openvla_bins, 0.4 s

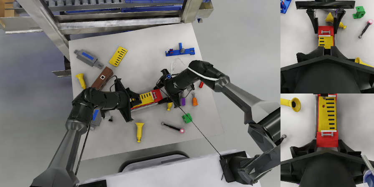R 80 6 756, -53 38 76, -29 -92 26, 50. L -12 22 688, 64 0 76, 29 92 -25, 14. Camera 750, 1 -27 -96

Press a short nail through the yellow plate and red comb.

128 128 128 128 128 128 23 129 129 132 127 129 127 0
